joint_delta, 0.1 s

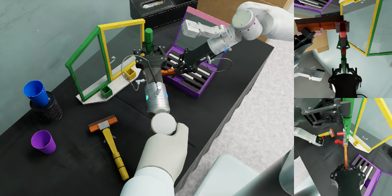R joints 30 42 -38 -113 49 57 2, 467 -61 157, 51 53 -67, 72 -69 0, 10. L joints -90 41 125 -101 103 41 -22, 530 19 288, 72 -69 9, 69 72 0, 22. Camera 213 419 840, 33 -40 -86, -78 -63 0

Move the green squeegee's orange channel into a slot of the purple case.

R485569496461559472479490 L500501500500500500500478
